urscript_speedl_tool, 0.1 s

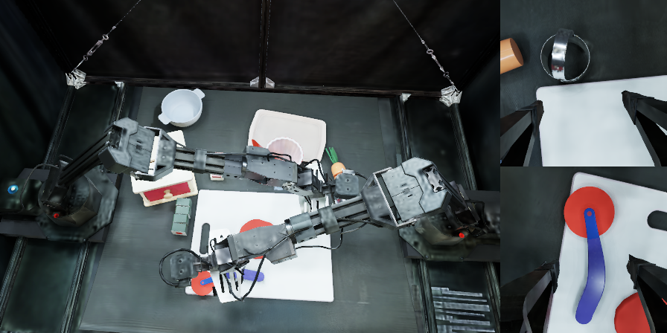R -67 881 146, -24 97 -5, -18 1 98, 60. L 197 883 314, 53 85 -2, -6 1 -100, 69. Camera 958, 1 90 43, 100 -1 0

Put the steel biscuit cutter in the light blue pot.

speedl(in_tool([0.000, 0.000, 0.000, 0.00, 0.00, 0.00]), a=5) # right
rq_move(35) # right
speedl(in_tool([0.016, 0.001, 0.028, 0.01, 0.05, -0.04]), a=5) # left
rq_move(1) # left
